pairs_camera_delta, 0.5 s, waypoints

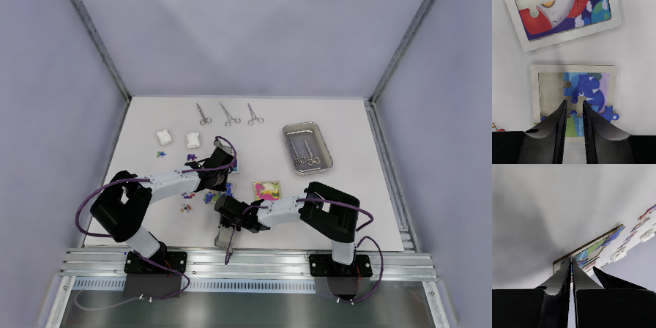R -76 153 992, -48 11 87, -84 -33 -42, 0. L -95 76 1011, 14 -1 99, 97 19 -14, 15. Camera 942, 0 -52 -86

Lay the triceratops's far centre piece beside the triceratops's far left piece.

R: position x=+2 y=+2 z=+2 rotation rx=-1.2 ry=+0.5 rz=-0.7 | L: position x=+1 y=+13 z=+17 rotation rx=-3.3 ry=-1.2 rz=+2.1 grip=-1
